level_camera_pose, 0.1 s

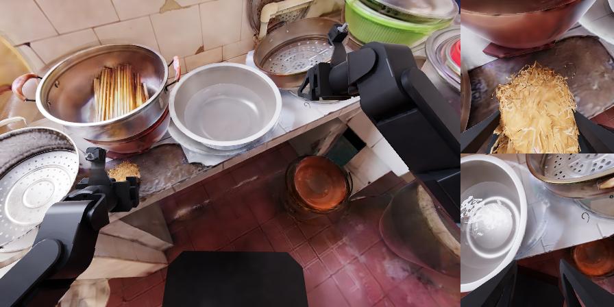R 195 353 378, -30 82 48, 95 21 22, 49. L -261 473 191, -4 74 67, 100 1 5, 66. Base. Camera 520, 0 86 50, 100 0 0
R549588344470582548595521522049 L435618298496574567600501505066 B500500500

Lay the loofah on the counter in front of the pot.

R549588344470582548595521522050 L435620298496574567600501505061
